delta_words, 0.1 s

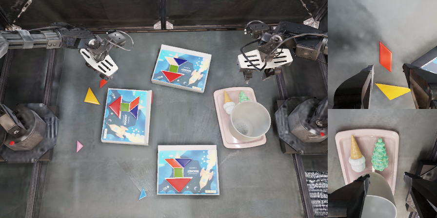R 294 774 414, 2 100 -2, 99 -2 12, 45. L -214 874 477, 2 100 1, 74 -1 -67, 41. Camera 918, 0 93 37, 100 0 0

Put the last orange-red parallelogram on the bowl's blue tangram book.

R right 0 tipaway 0 open 1 L left 4 down 18 near 3 tipnear 1 cw 1 tipleft 2 open 1
